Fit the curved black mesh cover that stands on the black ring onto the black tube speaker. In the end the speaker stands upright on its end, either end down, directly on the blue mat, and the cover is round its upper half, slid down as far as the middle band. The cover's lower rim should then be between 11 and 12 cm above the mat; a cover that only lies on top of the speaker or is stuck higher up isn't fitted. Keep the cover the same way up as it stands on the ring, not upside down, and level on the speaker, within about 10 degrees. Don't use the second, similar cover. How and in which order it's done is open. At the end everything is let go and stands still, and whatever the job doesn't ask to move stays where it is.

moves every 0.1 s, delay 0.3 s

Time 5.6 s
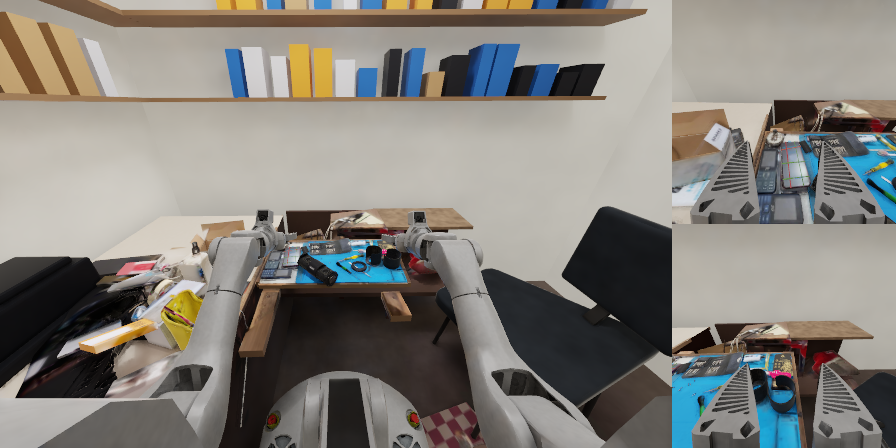C528 R557614442499543590600501500119e547593285 L441613444498544590600500502119e433593287 E500527

B522500500
B522500500
B522500500
B522500500
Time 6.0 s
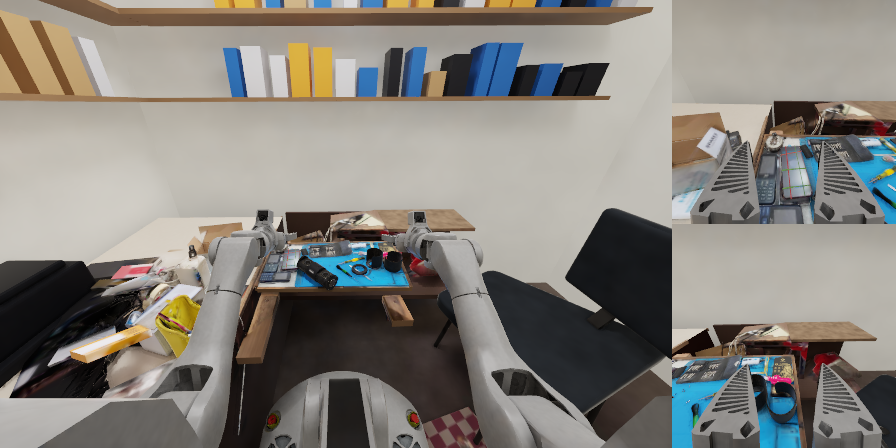C528 R560616441499543590600501500119e551596284 L445615442498544590600500502119e437595285 E500527

B522500500
B522500500
B523500500
B523500500
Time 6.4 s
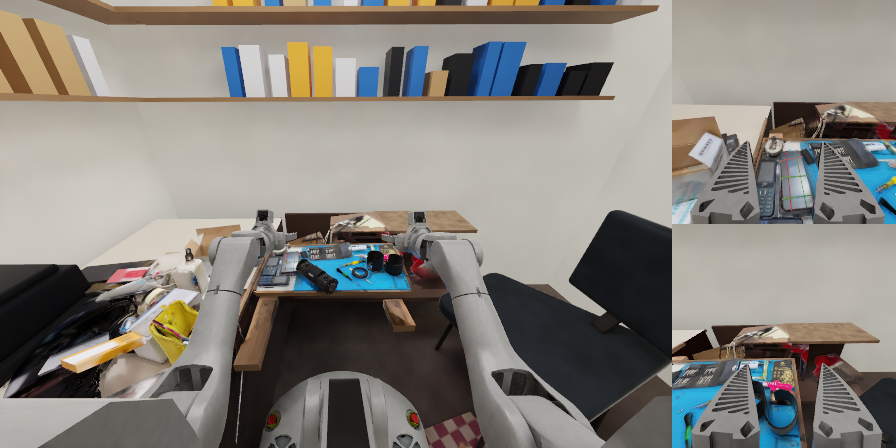C528 R560615441499543590600501501119e551594284 L445614443498544590600500503119e437594286 E500527

B522500500
B522500500
B522500500
B522500500
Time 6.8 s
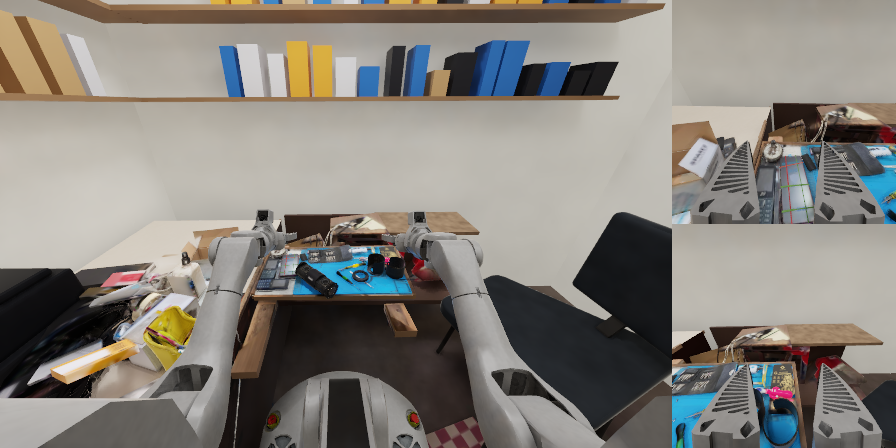C527 R559613442498543590600501501119e551592285 L444612443497544590600500503119e437592286 E500527

B522500500
B522500500
B522500500
B522500500
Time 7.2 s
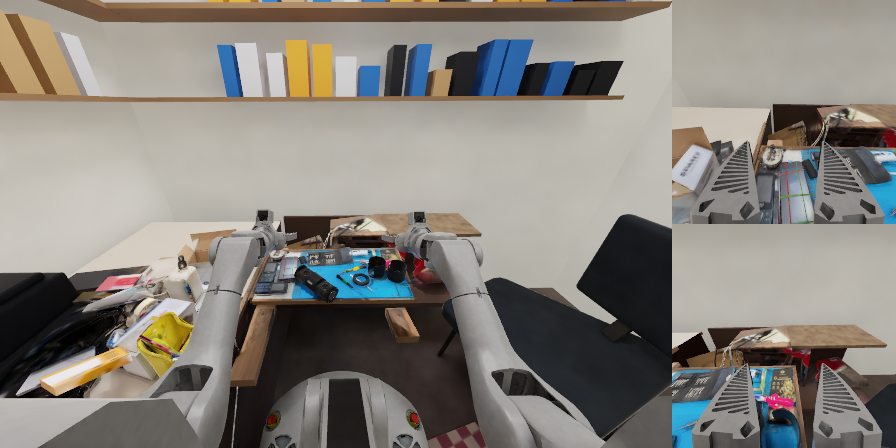C527 R559613442499543590600501500119e549593285 L444612444498544590600500502119e435592287 E500527

B522500500
B522500500
B522500500
B522500500
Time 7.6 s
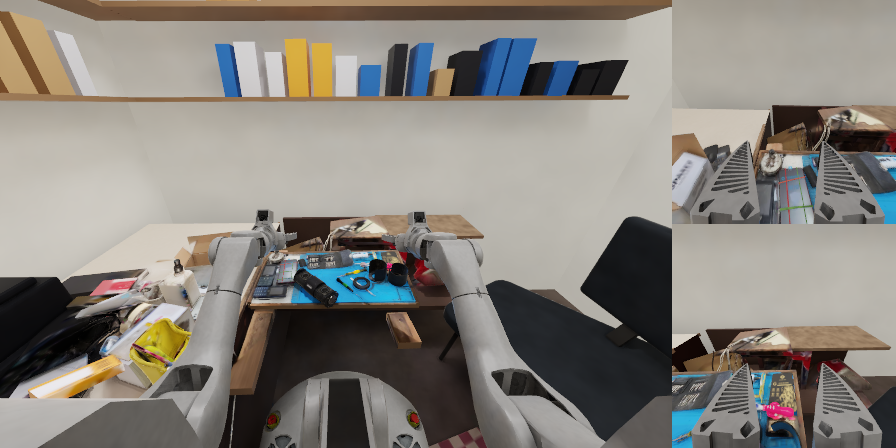C527 R557616443500543590600501500119e546595286 L442614445498544590600500502119e432594288 E500527

B522500500
B522500500
B522500500
B522500500
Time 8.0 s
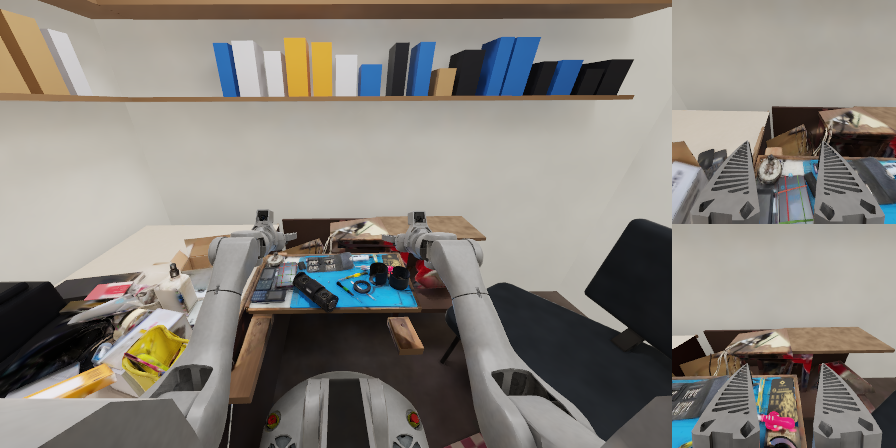C528 R558618440499543590600501500119e548597283 L443616442498544590600500502119e434597285 E500527

B522500500
B522500500
B522500500
B522500500
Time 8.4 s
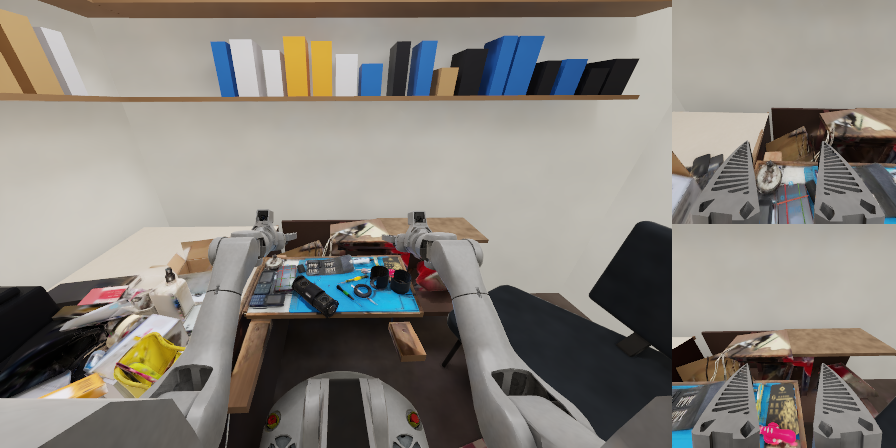C527 R561613444498543590600501501119e553592287 L446611445497544590600500503119e439591288 E500527

B522500500
B522500500
B523500500
B522500500
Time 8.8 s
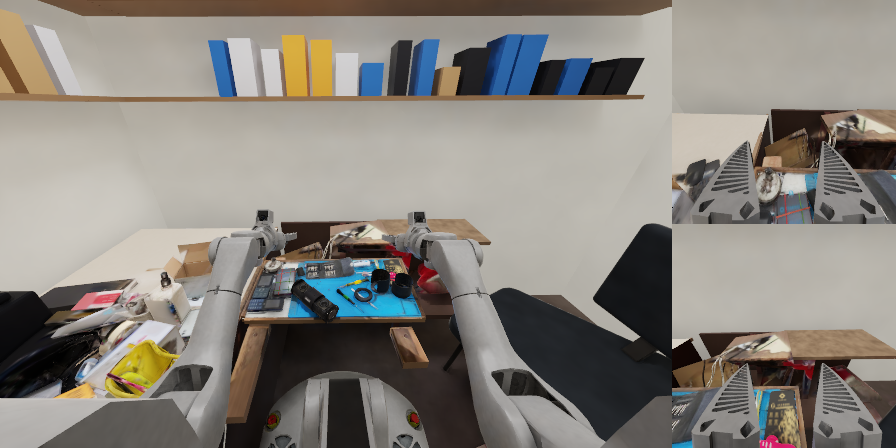C528 R559612440499543590600501500119e550591283 L443611442498544590600500503119e435591285 E500527

B522500500
B522500500
B517500500
B512500500
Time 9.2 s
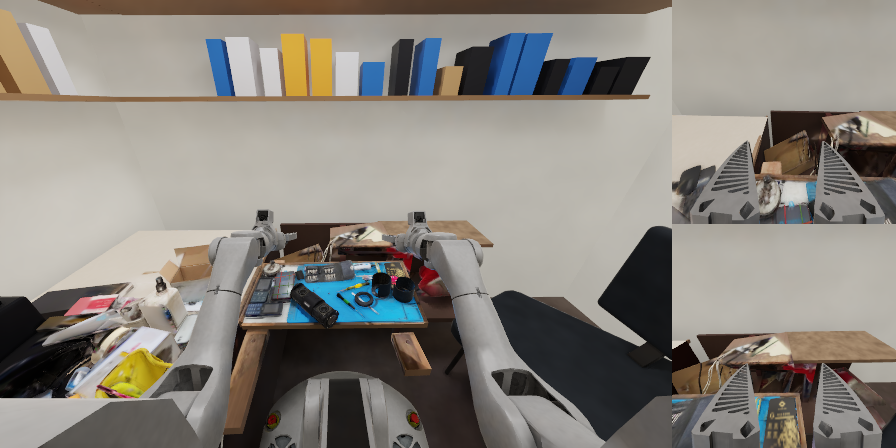C527 R559614442498543590600501501119e551593285 L444612443497544590600500503119e437592286 E500527

B508500500
hold
hold
hold
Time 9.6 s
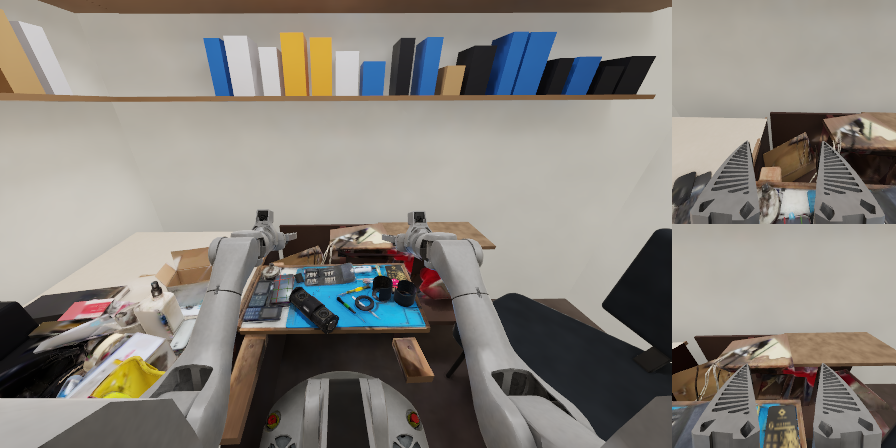C528 R558615439499543590600501500119e549594282 L443613441498544590600500502119e434593284 E500527

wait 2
R498500496498495498489 L505500493498506505494
R496500491497491497489 L509501486495512511494
R496500490496490496500 L506502482494513514500
R496501490496489495500 L503501482495513514500
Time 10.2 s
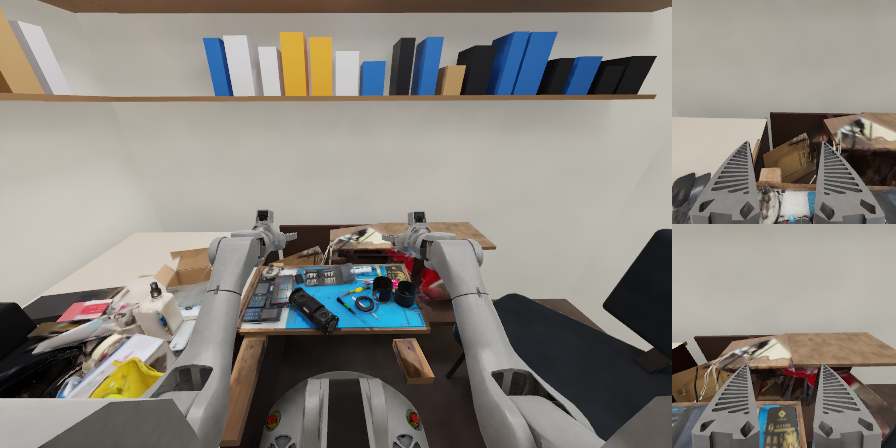C528 R557615440498544590600501501116e549594283 L443613442499544590600501501117e432593285 E500527

R497500490496489495500 L504500483495513514500
R499500490496489496500 L503500484495513514500
R497500490496489496500 L504499484495513514500
R498500490496490495500 L503499484495513514500
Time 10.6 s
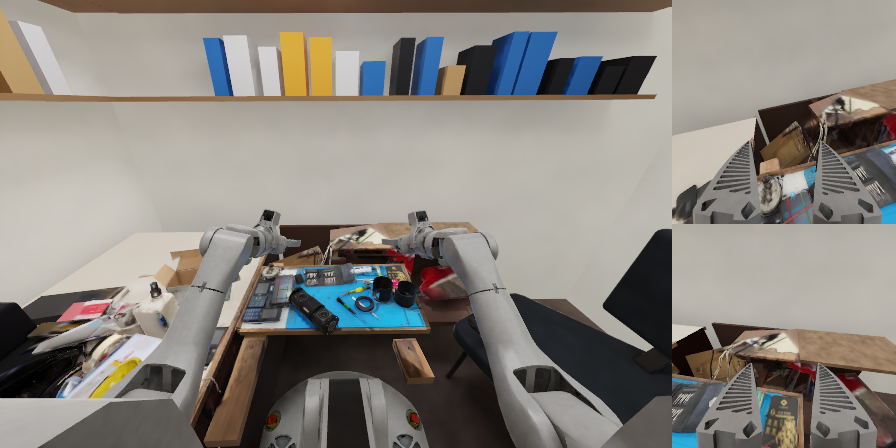C528 R554615436488549586599496516107e558594284 L448614435508551585597517480112e421589286 E500527

R498500490496490495500 L503499485495513514500
R498501490496489495500 L502499486495513514500
R498501490495489496500 L502498486495513514500
R500502490495490496500 L503497486496513513500
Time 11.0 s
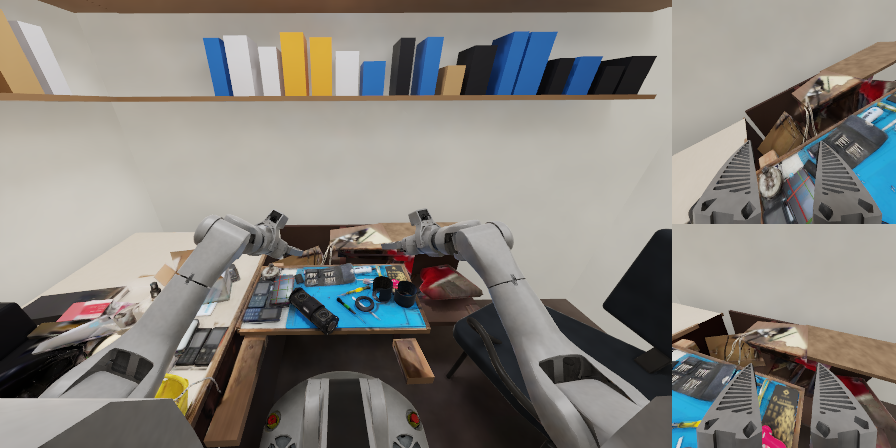C528 R552616432477555581595492532107e569593286 L453616427515560578586532460112e409580289 E500527

R500502491496490495500 L503497486496513513500
R499502491496489495500 L504498486496514513500
R499500492497489496500 L503495488496513514500
R500499493497490496500 L504494489496513514500
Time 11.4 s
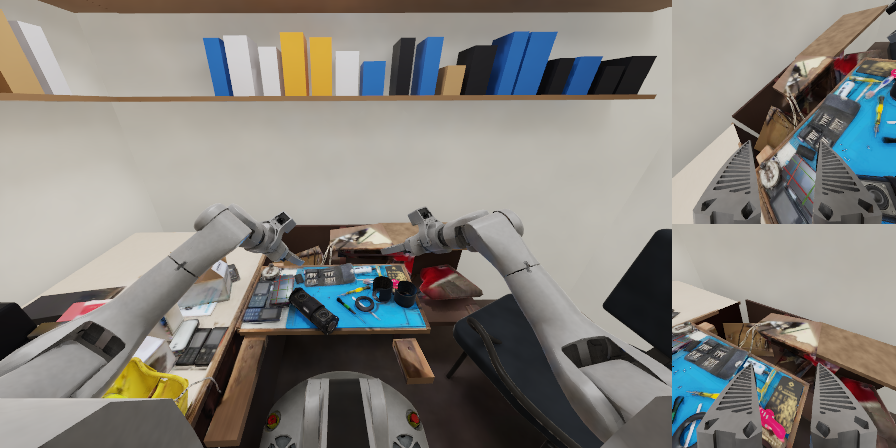C528 R550618427469562572588490547107e579589289 L457618420518570570569542441112e400568294 E500527

R498501491496490496500 L504493490497513513500
R498500492496489496500 L505493490497513513500
R498500493497489495500 L507495489497514513500
R499499493497490495500 L507493490497514512500
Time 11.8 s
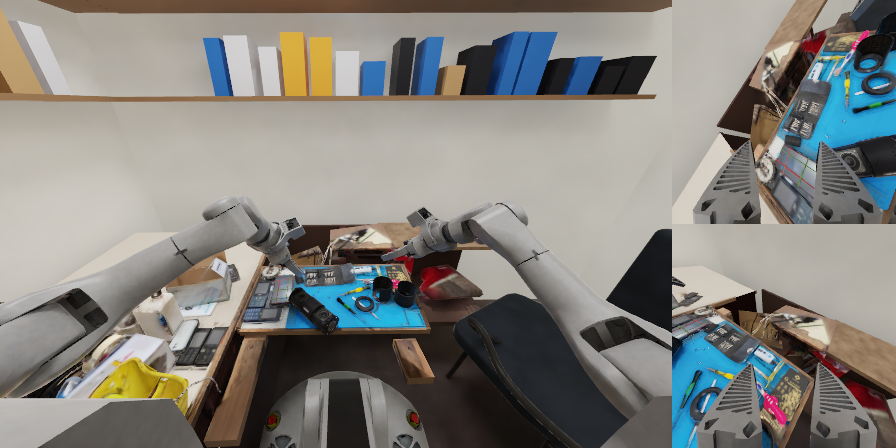C528 R548620422462568563579488561107e587583292 L461621412517579560546547425112e396555300 E500527

R499500493497490496500 L508494490496514512500
R500500493497489496500 L509495490496514513500
R500500493497489496500 L509494491497514513500
R500499494497490496500 L511495490497514512500
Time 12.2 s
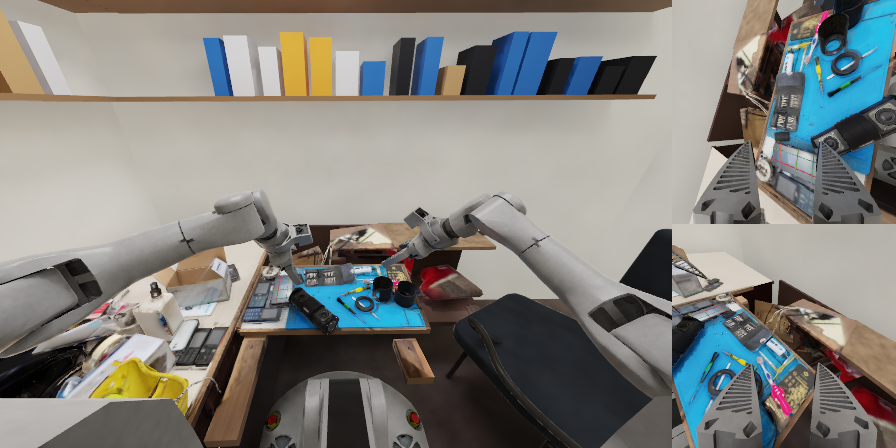C528 R546622417457574552567489573107e592577295 L464623404513586550521547414112e397544306 E500527

R499500494497490496500 L511497489497514512500
R498500493497489496500 L511498488496514512500
R498501493497489496500 L512499488496515512500e520468517
R498501494497489496500e505480512 L512499489496515513500e523465518
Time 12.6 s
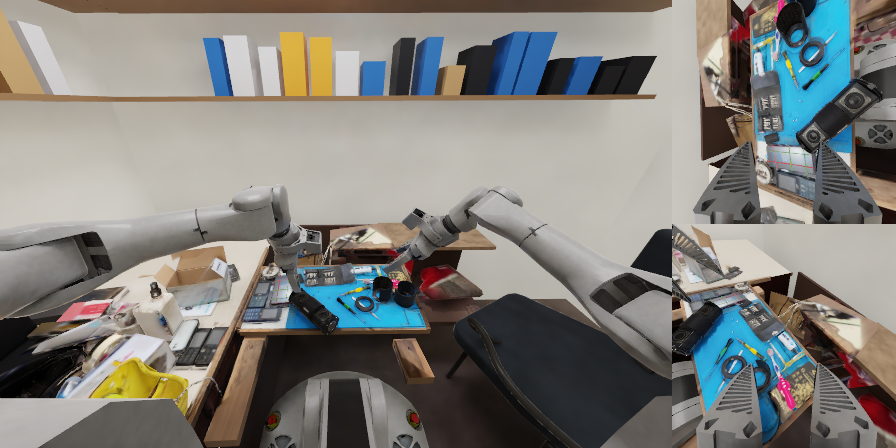C528 R545624413453579540555490583107e595572299 L468624398506591542495542409112e401534312 E500527

R497501493497489496500e504479513 L512492493497514512500
R500495497498490496500 L514496490496514512500
R497498495497490496500 L513501487496515513500
R495501493497489496500 L513502487496515513500e533473513
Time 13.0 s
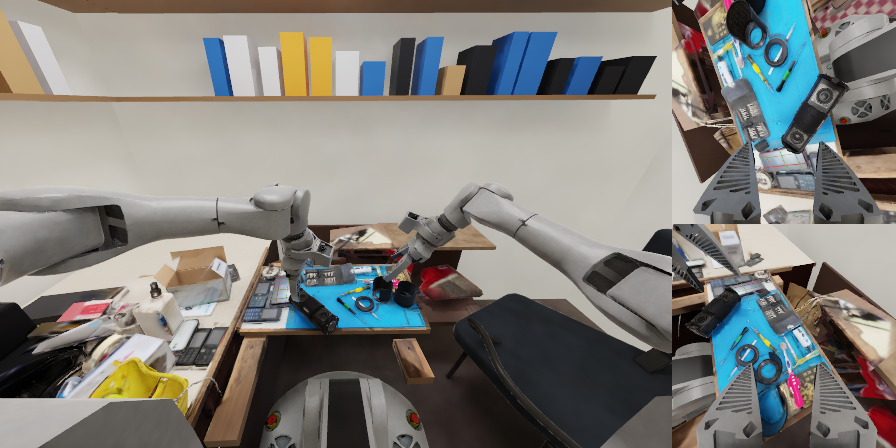C528 R543627408453584527540493592107e595566303 L471627390497594533470531410112e409525319 E500527

R494501493497490497500e497483512 L512502488496514511500e534471511
R495501495498491497500e500482511 L513495495498512509500
R500495502500493497500 L510497495498509508500
R500495503500497499500 L506500495498505505500
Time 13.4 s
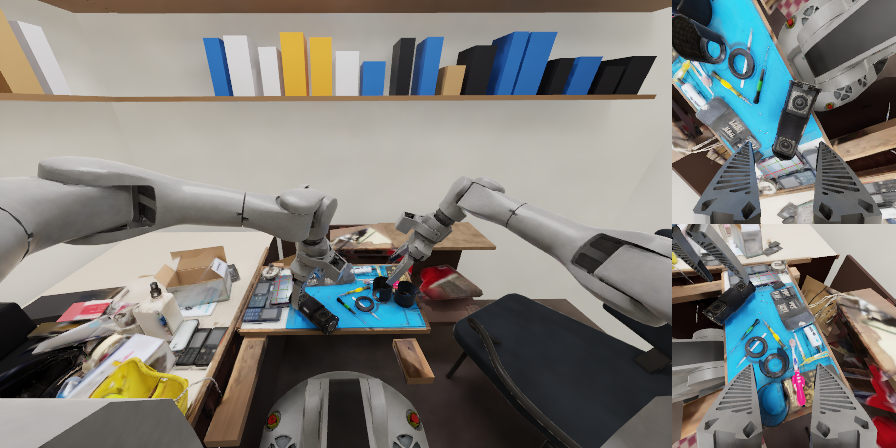C528 R541629404454588515525497597107e593561308 L475630383486595527448516416112e420518324 E500527

R498499499499497499500 L504501497499505504500e517483502
R498501496499496499500e502488505 L503502496499505504500e519480501
R497501497499496499500e503486505 L506496500500505504500
R501494504501497499500 L505498498499505504500
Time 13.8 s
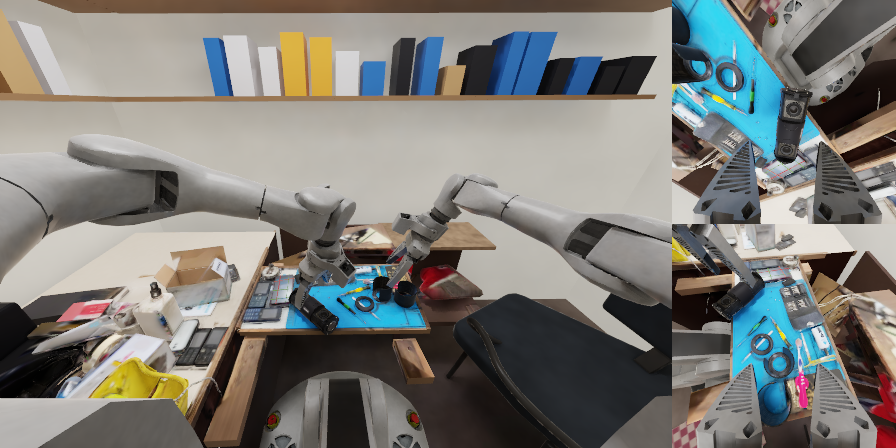C528 R541629403456589510518498598107e593557311 L478630380480594526438508422112e429512326 E500527

R500496503500497499500 L504501495498505504500
R498500498499496499500 L503502495498505504500e521484499
R498500498500497499500e501490504 L502501497499503503500e520481498
Re503490502 L504494504
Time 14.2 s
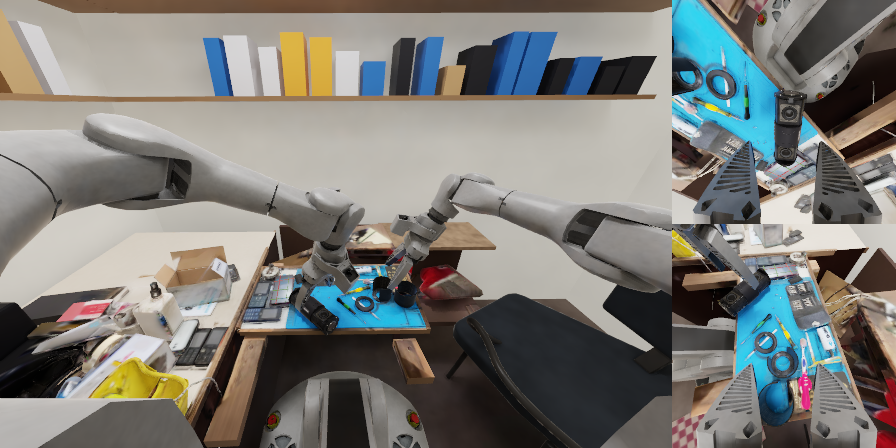C528 R540630401457590506513500599107e593553313 L480631379476594526432503426112e435507326 E500527

R501494505 L502496503
R500497503
hold
hold
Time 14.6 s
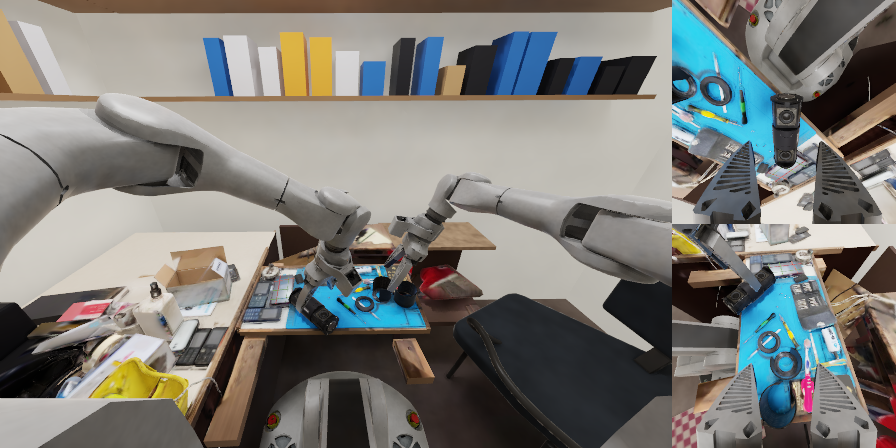C528 R540631400458591504510501600107e592551314 L480631378474593526430500429112e440503326 E500527

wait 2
R495511501 L495512502500501500493
R491520502 L492522505500501500493
R489522499 L491523504
R491518499499500500486 L494520503500500500488e508502501
R493516499499500500486e494499503 L495517503500500500488e510499500
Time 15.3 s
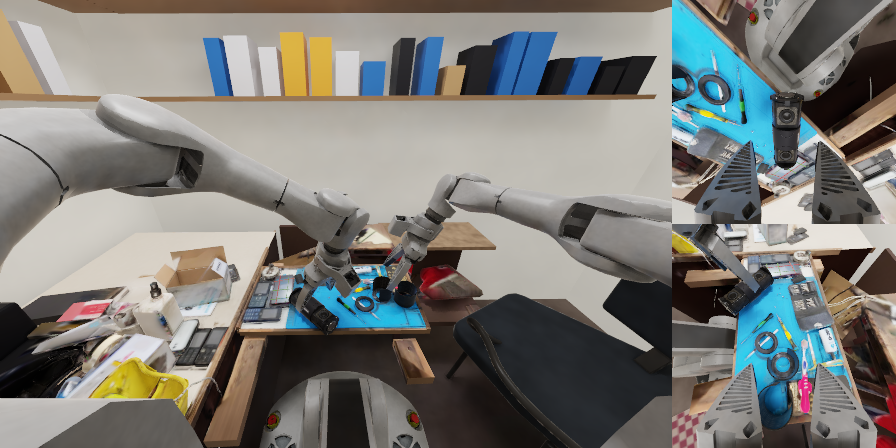C528 R539632402458590505510499599107e592552314 L479633379474593526429500429107e441504326 E500527

R495514499499500499494e497497503 L499509506500501500495
R496503504 L499508504
R495503503 L498509501
R496505500 L498508500
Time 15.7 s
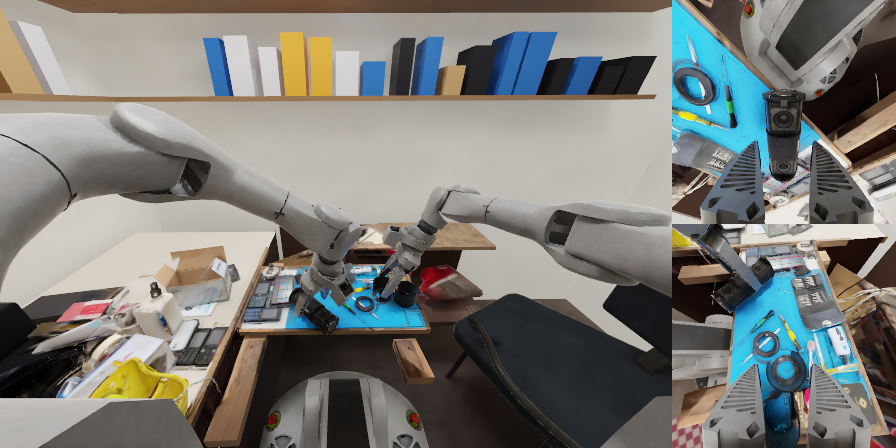C528 R536640401458591503510501599091e588554315 L476641380474593526429500429092e443507327 E500527

R496506499 L498508501e506499500
R497508498 L499508501e506499500
R497508498 L500504503
R498506498e501496501 L500503502
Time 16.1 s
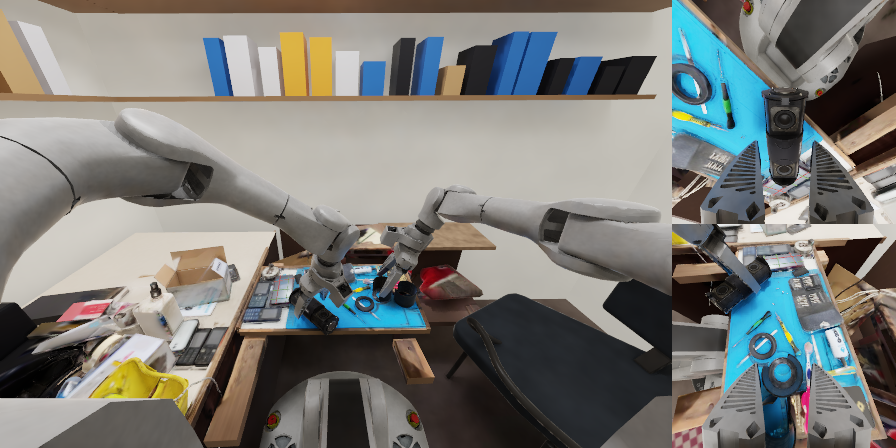C528 R535641402458591504510500599092e587553316 L475644381474593525429500429092e443508327 E500527

R498504498e502495501 L500503500
R499496504 L500502499
R499498502
hold
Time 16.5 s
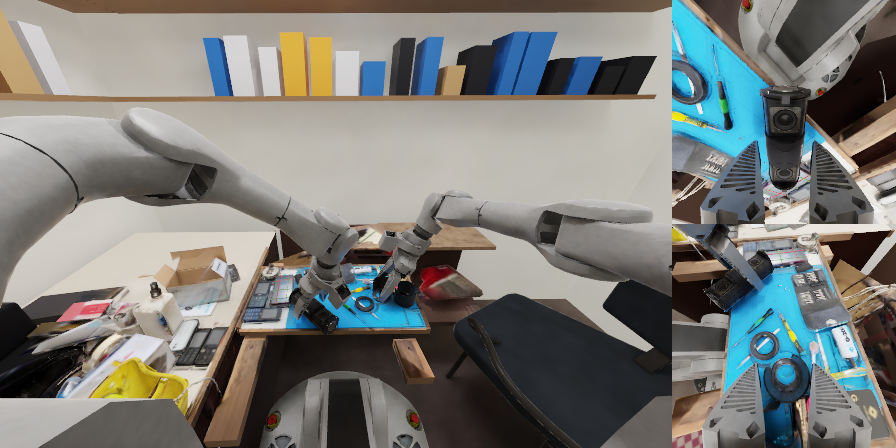C528 R534644401458591503510501599092e587553316 L475646382474593525429500429092e445508327 E500527

hold
hold
hold
hold
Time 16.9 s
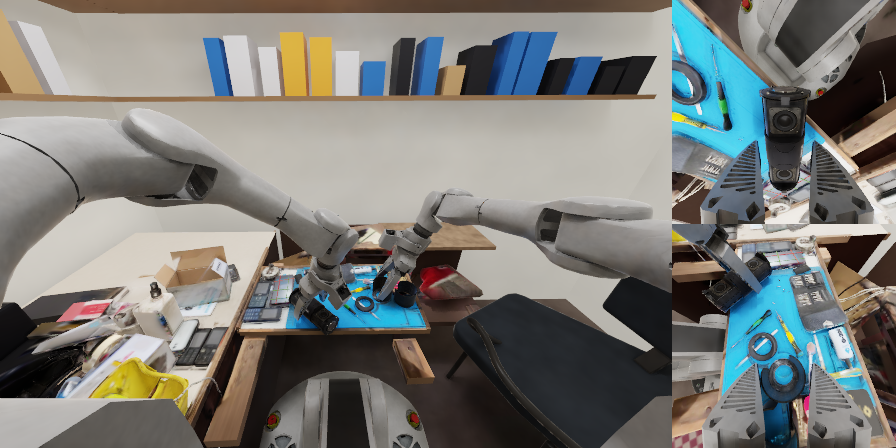C528 R534644402458591504510501599092e587553316 L475646382474593525429500429092e445508327 E500527

R500500500500500500460 L500500500500500500460
R500500500500500500460 L500500500500500500460
R500500500500500500471 L500500500500500500472
R500500500500500500471 L500500499500500500475
R500500500500500500471 L500500499500500500475
L500500499500500500475
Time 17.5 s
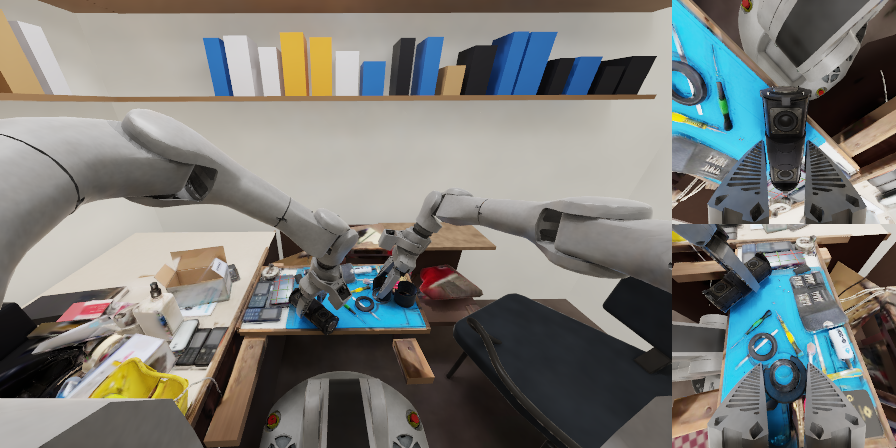C528 R534644402458591504510501599075e587552316 L475646382475593526429500430071e445508327 E500527

R500486500 L500493500500498498490
R500472500 L500486500500497496490
R502464500 L501478502501492490490
R502463501 L502474504503489486490
R502463502 L499479505503487484490
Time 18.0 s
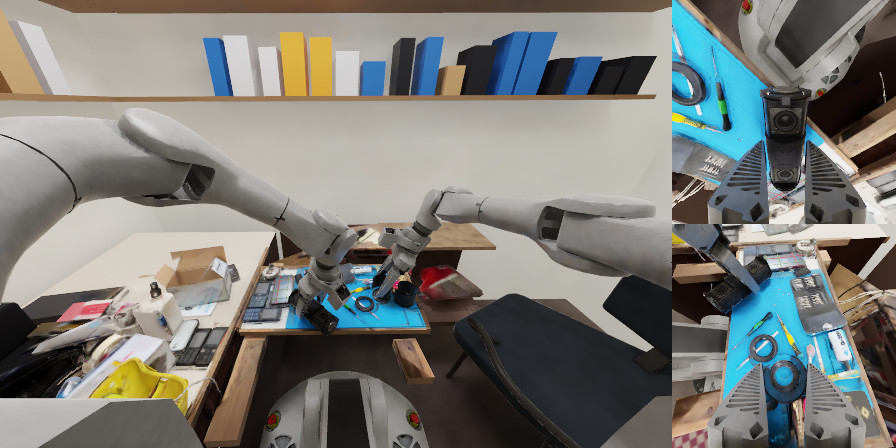C528 R533640401458591504510501600075e587551316 L475645381476594525430500429071e442508327 E500527

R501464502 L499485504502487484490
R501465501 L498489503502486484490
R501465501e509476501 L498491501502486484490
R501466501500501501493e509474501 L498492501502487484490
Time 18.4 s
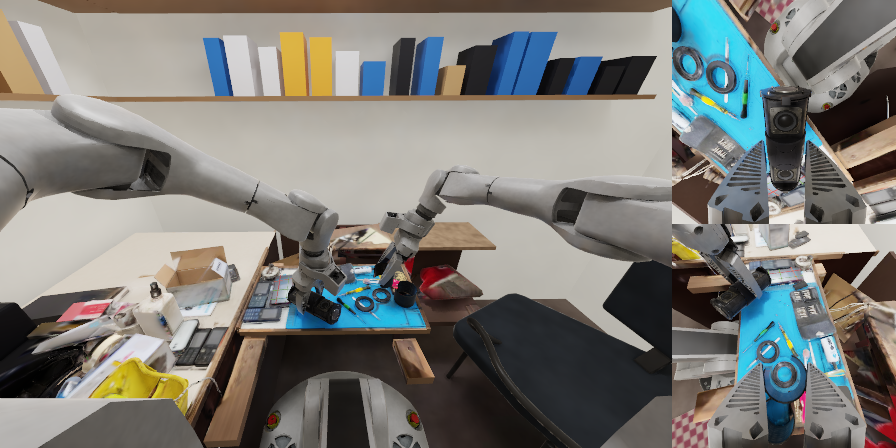C528 R533627401458591503509501600075e591544317 L476638381491597524442514420071e428504324 E500527

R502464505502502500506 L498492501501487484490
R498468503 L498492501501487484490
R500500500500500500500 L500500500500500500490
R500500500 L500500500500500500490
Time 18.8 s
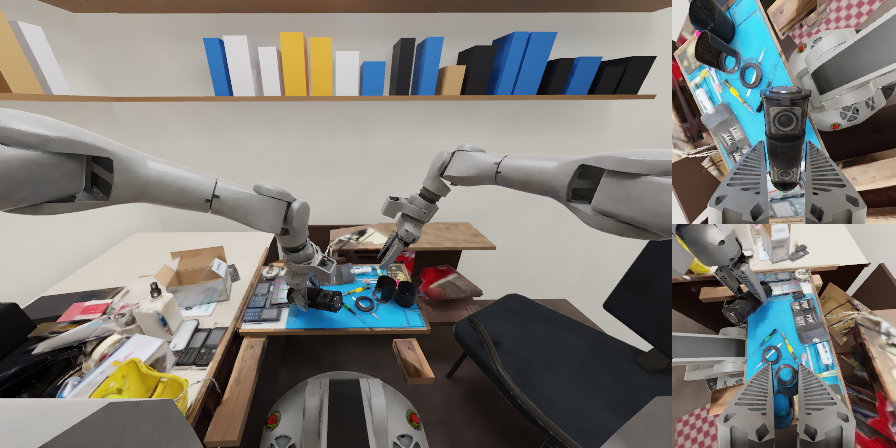C528 R533614401458591503510501600044e593537318 L477634381509596526462528412071e413506319 E500527

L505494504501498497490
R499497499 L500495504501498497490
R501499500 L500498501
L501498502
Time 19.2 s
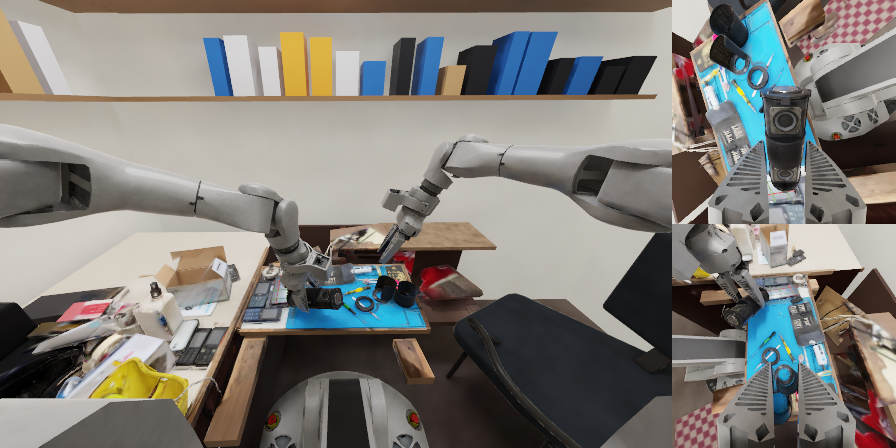C528 R533610401458590504510500599044e594534318 L477634380514595527469530410071e407508316 E500527

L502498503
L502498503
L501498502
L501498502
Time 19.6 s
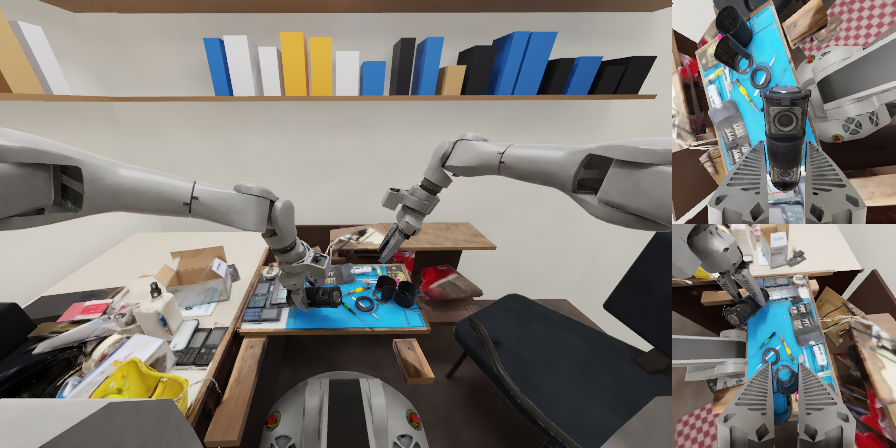C528 R533610401458590504510501599044e594534318 L477633380515595527470530409071e405509315 E500527

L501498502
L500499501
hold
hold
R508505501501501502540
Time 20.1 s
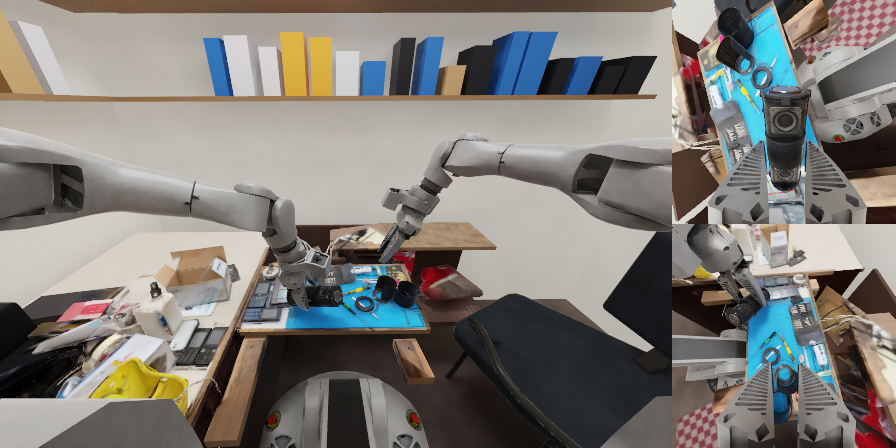C528 R533610401458591504510501599044e594534318 L477633381516595527470531410071e405509315 E500527

R516511502501501505540
R520524501501501507540
R519531501501501506528
R515527500500501504516
R510522500500501504505
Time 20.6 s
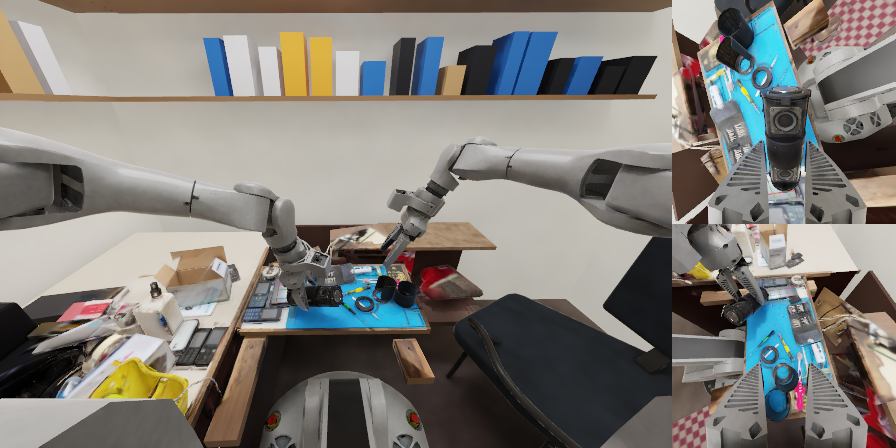C528 R536612402454589505511500599086e596536316 L477633381516595527470531410071e405509315 E500527

R506520500500501503500e502506497
R506520499500500502500e501504498
R505512502501500502500
R503509502
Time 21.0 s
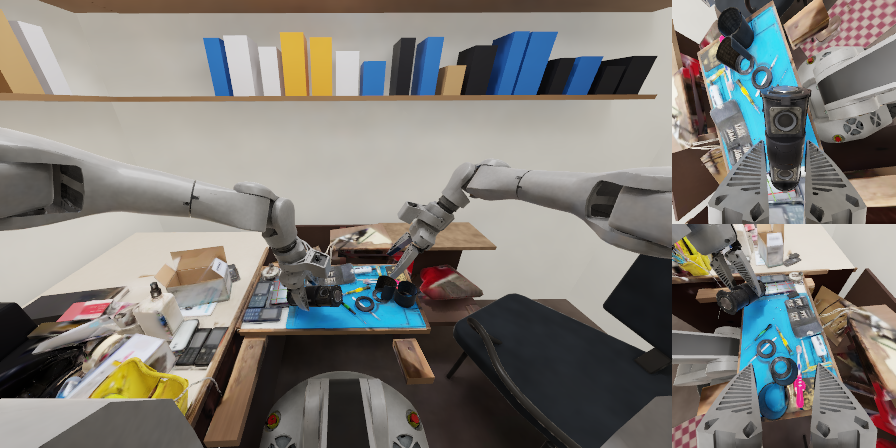C528 R542622402449586506512500599107e598542314 L477633381516595527470531410071e405509315 E500527

R503512500
R501510500500500501500
R501510499
R501509498500500502500
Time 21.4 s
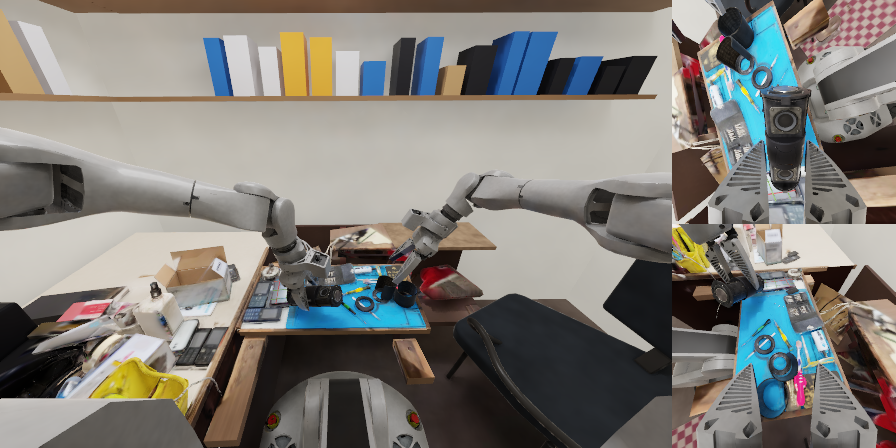C528 R544626403448585507513500599107e598544313 L477633381516595527470531410071e405509315 E500527

R501509499
R500507499
R498504499e501497500
R498501499e501496500
